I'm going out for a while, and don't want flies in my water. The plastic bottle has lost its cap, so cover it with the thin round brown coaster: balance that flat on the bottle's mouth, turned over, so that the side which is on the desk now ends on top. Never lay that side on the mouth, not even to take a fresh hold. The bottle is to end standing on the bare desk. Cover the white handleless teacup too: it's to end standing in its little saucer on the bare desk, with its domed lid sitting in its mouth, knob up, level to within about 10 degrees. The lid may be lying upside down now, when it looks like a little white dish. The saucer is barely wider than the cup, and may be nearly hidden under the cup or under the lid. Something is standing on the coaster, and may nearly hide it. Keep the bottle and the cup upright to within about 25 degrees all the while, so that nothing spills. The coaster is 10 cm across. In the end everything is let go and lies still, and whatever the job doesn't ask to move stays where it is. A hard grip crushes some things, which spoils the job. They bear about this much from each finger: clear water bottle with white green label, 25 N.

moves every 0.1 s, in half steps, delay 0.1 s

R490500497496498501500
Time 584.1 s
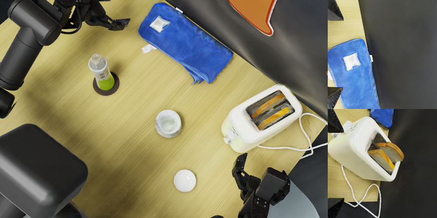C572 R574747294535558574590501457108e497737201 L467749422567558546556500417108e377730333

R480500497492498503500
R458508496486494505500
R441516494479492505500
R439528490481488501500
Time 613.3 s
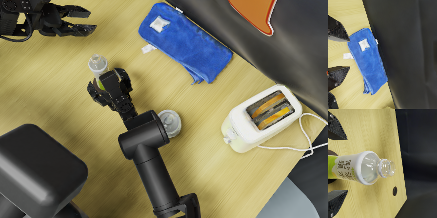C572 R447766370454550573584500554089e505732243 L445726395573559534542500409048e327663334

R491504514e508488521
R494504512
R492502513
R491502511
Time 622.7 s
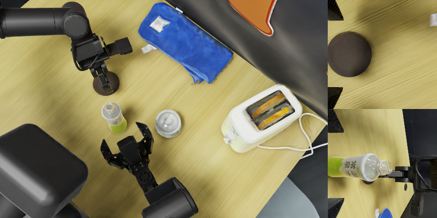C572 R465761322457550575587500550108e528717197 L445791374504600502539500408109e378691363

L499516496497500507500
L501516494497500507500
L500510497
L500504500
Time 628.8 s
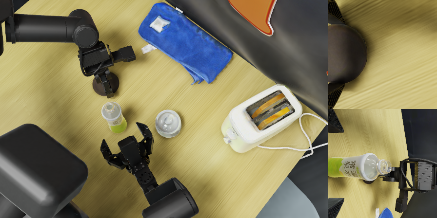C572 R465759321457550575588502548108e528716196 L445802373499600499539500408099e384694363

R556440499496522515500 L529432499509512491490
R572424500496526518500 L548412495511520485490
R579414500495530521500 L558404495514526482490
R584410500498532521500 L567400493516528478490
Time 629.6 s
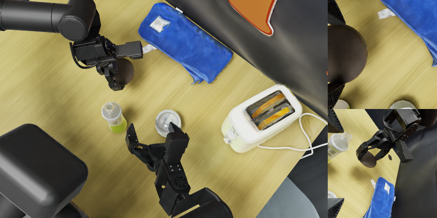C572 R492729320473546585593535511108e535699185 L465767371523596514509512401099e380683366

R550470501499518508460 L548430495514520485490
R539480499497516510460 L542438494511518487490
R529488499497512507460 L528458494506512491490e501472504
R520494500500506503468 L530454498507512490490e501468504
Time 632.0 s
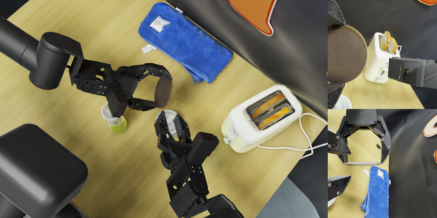C572 R504722319482545587589546495041e536690181 L504732339586551500458572445099e371678365

L507506485504508495490
L507506485504508495490
L503504490
L503504490502504499490
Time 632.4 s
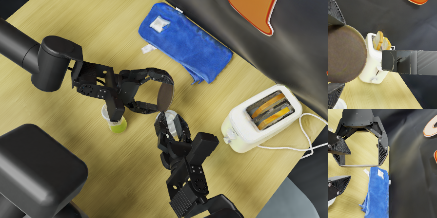C572 R504722319482545587589546495041e536690181 L505733336588547497458575449099e371680365

L506502488503506498490
L506502491503506498490
L502504496
hold
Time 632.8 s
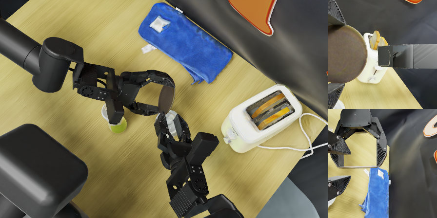C572 R504722319482545587589546495041e536690181 L506733335589546495458577452099e372680365

hold
hold
R499504508500500500484
R499508516500500500484
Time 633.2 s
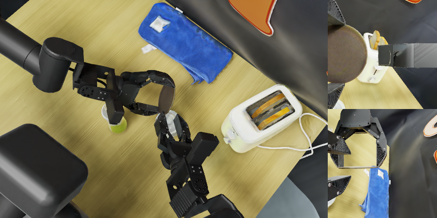C572 R504722320482545587589546495039e536691182 L506733335589546495458577452099e372680365

R496512522500500500488
R496510525502500499495
R494508522
R496508515
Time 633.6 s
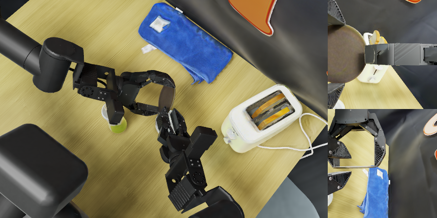C572 R503725324482545587589546495025e535699186 L506733335589546495458577452099e372680365

R497508512
R497506512
R497506512
R497508512
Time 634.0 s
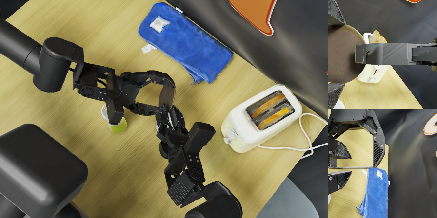C572 R503726327482545588589546495025e535702189 L506733335589546495458577452099e372680365

R499506508
R500504503
hold
R500502500499500498475
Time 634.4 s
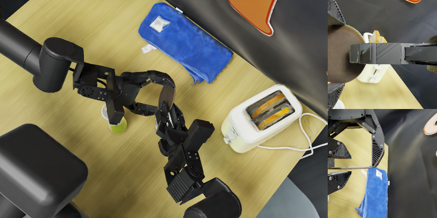C572 R502726328482545588589546495025e534704191 L506733335589546495458577452099e372680365

R500502500499500498475
R497500500500500500484
hold
hold
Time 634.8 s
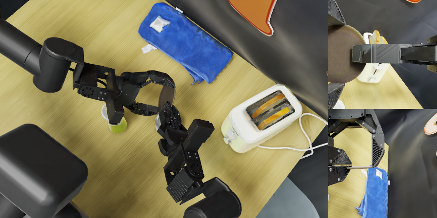C572 R502727328483545587589546494003e534704191 L506733334589546495457577452099e372680365

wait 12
L498498501500500500514
L496498501500500500510
L480488502500500500508
L466480500
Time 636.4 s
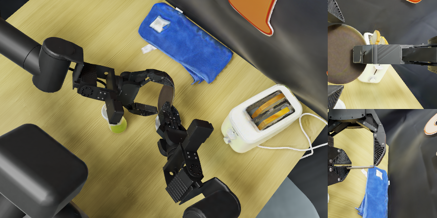C572 R502726328482545587589546494003e534704191 L504732335589546495457577452107e369679364

R500502500502498496497 L449478512
R497502500503496493497 L440478519
R496504498 L457486519
R492504499506496488497 L462492525
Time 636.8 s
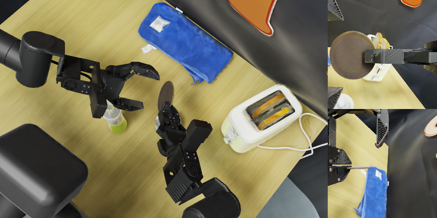C572 R502727328482544588590544496003e534704191 L496728338589546495458577452108e358677360

R487504499512492479497 L451494538
R485506496509492486497 L456500542
R485506496508492484497 L460502544
R483506497512492476497 L455502547
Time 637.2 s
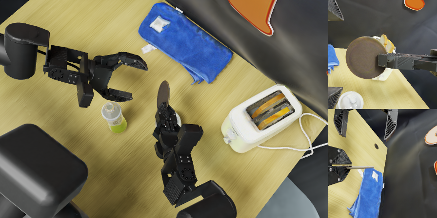C572 R500727328483540590594533503003e533705189 L487727344589546494457577452108e348674355

R480504497511492482497 L461504548
R479508495510490483497 L461504548
R482506499514490478497 L455502550
R482508496510492483497 L459502549
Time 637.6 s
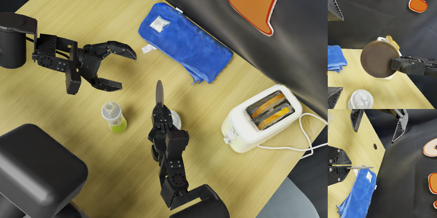C572 R497727328484533593598515512003e532706187 L478727354589546494457577452108e340673349

R481508494510492483497 L460498547
R483506497511490477497 L454494549
R480508497509492481497 L455492550
R483506497511492482497 L455488547
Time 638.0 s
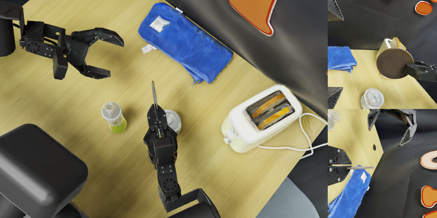C572 R494728328483529594598502517003e530706186 L470726362589546494457577452108e335672344

R479506495513490481497 L451484548
R482510496510492480497 L448482550
R480510497511490477497 L448482548
R478510496514488475497 L448480550
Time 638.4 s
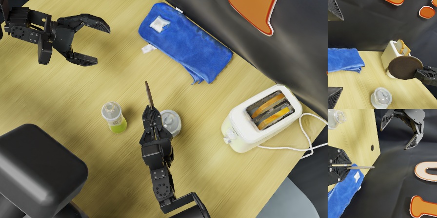C572 R490728328481523595596485523003e529707185 L460723371589546494457577452108e331670340

R485510496510492483497 L464486536e494486492
R483512497509492481497 L478490524e498486497
R479506498514490472497 L481496514
R474508499518488470497 L484500512
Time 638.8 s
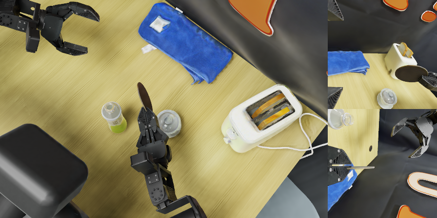C572 R486730327477516596589464527003e528708184 L453720378589546495457577452108e329668338

R474508499518486470497e488516501 L494500505
R476510498518486470497
R478510496518488470497
R476514498516488471497
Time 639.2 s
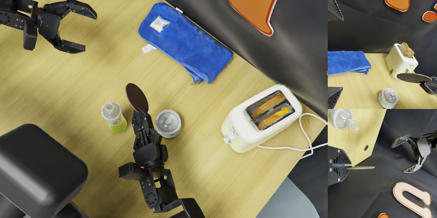C572 R481731327471509595576441528003e527711185 L453720378589546495457577452108e329668338

R476508500518488470497
R477508499516488468497
R477508499516488468497
R477506499518488470497
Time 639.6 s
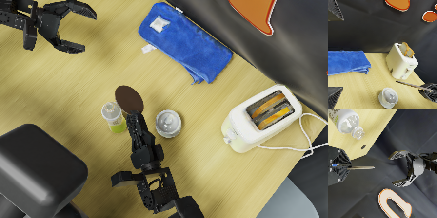C572 R476732326464504593558423526003e526712187 L453720378589546495457577452108e329668338

R477506499519488469497
R480506500519486469497
R480506500518486470497
R481506501519488469497
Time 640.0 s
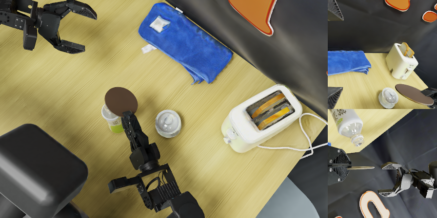C572 R471733326456501590540410520003e527713190 L453720378589546495457577452108e329668338

R478506501519488469497
R478506501516490471497
R483504500514492475497
R486502501512492479497
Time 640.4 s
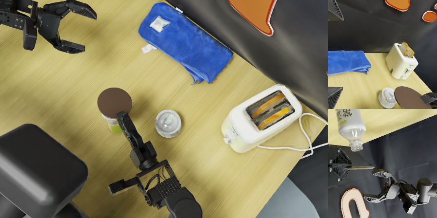C572 R467734326449500586518402510003e528714193 L453720378589546495457577452108e329668338

R488504501511492482497
R487502499511492482497
R490504500508494484497
R493502500506496488497
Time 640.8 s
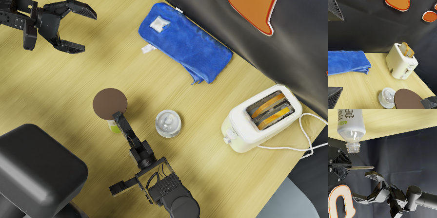C572 R464735325445500583505400503003e528715195 L453720378589546495457577452108e329668338

R494502502506496491497
R496500501504498495497
hold
hold
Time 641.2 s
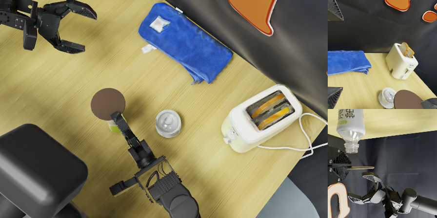C572 R463735325443500582501400501003e528715196 L453720378589546495457577452108e329668338

hold
hold
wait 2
R501510502
R501518502
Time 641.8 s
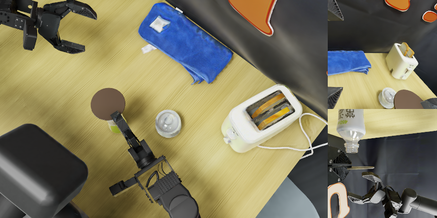C572 R463735325443500582500400500003e528715196 L453720378589546495457577452108e329668338

R500524503
R498522501
R498520501
R498516501502500499497
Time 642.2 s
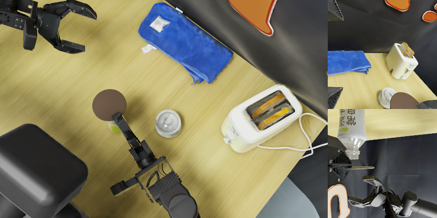C572 R463739326443500582500400500003e528716197 L453720378589546495457577452108e329668338

R498510501
R498512501
R498514501
R498516501
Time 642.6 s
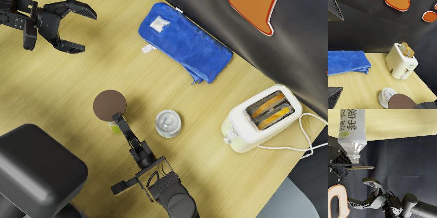C572 R463742326443500582499400499003e527717197 L453720378589546495457577452108e329668338

R498510501
R499504498
hold
hold
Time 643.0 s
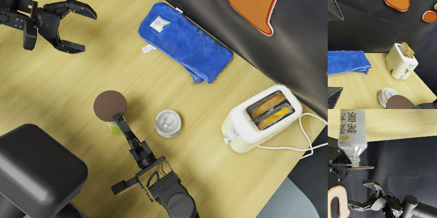C572 R463743327443500582499400499003e526718198 L453720378589546495457577452108e329668338

R499502498499500498527
R499502498499500498527
R500500500500500500522
R501502502500500500509
hold
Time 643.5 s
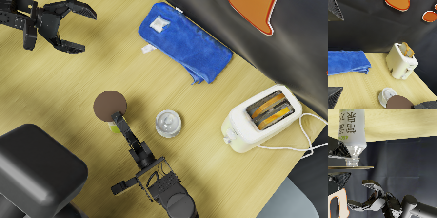C572 R463743326443500582499400500027e527718197 L453720378589546495457577452108e329668338

hold
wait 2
R506500491
R511500482
R526500464
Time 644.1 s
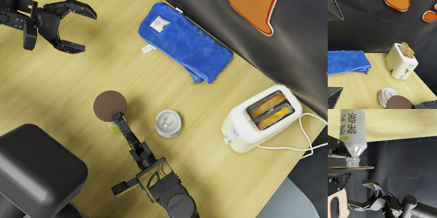C572 R464743325443500582499400499029e527716196 L453720378589546495457577452108e329668338

R530500453
R526502464
R520502470
R519500471
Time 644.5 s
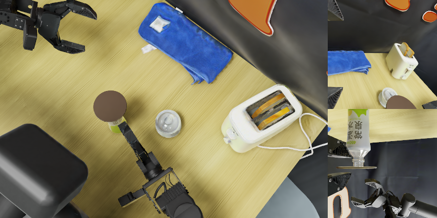C572 R468743318443500582499400499029e529711191 L453720378589546495457577452108e329668338

R518502474
R515500479
R513500483
R508500487
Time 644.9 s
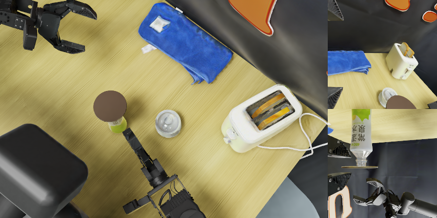C572 R472743313443500582499400499029e531707188 L453720378589546495457577452108e329668338

R508498487
R508498487
R508500487
R507500490
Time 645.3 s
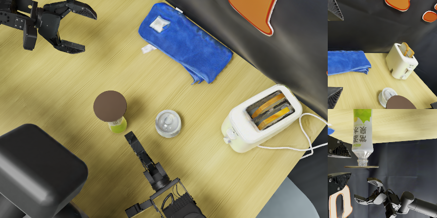C572 R474743311443500582499400499029e531705186 L453720378589546495457577452108e329668338

R505500494
hold
hold
hold
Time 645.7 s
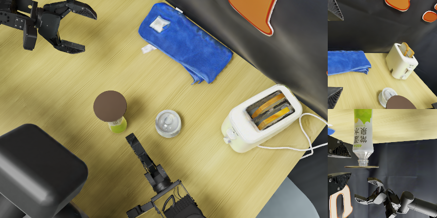C572 R474743310443500582499400499029e532704186 L453720378589546495457577452108e329668338

hold
hold
hold
hold
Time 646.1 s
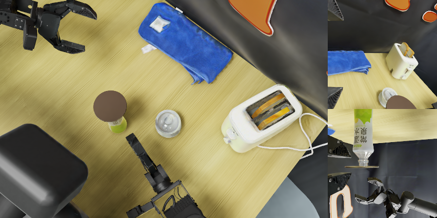C572 R474743310443500582499400500029e532704186 L453720378589546495457577452108e329668338

hold
hold
hold
hold
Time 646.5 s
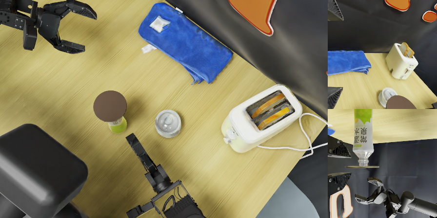C572 R474743310443500582499400500029e532704186 L453720378589546495457577452108e329668338

hold
hold
hold
hold
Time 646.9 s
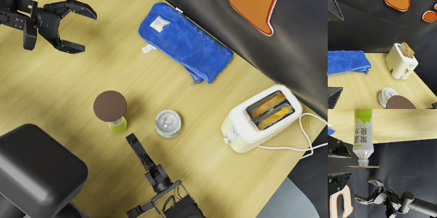C572 R474743310443500582499400500029e532704186 L453720378589546495457577452108e329668338

done
